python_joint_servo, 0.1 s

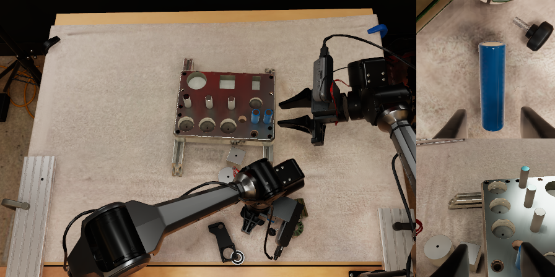R joints 7 88 -64 47 -60 -70, 338 -105 201, 10 88 -46, 99 -11 0, 35. L joints -62 110 -75 60 0 48, 175 -52 38, 1 -1 -100, -90 43 -1, 35. Camera -22 7 992, 36 6 -93, 1 -100 -6
right.servo_j([0.124, 1.530, -1.116, 0.822, -1.051, -1.230])
right.gripper.move(0.035)
left.servo_j([-1.090, 1.928, -1.311, 1.046, 0.009, 0.835])
left.gripper.move(0.035)

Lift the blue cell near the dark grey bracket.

right.gripper.move(0.036)
left.servo_j([-1.088, 1.954, -1.298, 1.012, 0.009, 0.849])
